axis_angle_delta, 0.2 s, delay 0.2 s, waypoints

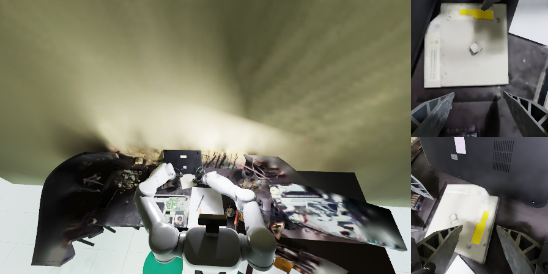R 534 145 37, 35 57 -75, 52 -78 -35, 45. L 495 280 29, 9 -24 -97, -95 -32 0, 65. Camera -126 6 1315, 67 4 -74, 5 -100 -2

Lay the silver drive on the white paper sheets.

right position: 0.0 0.1 -0.5; rotation: 0.06 1.00 0.03 0.6; gripper: 4.5
left position: 0.1 0.0 -0.5; rotation: -0.45 -0.38 0.81 0.2; gripper: 6.6
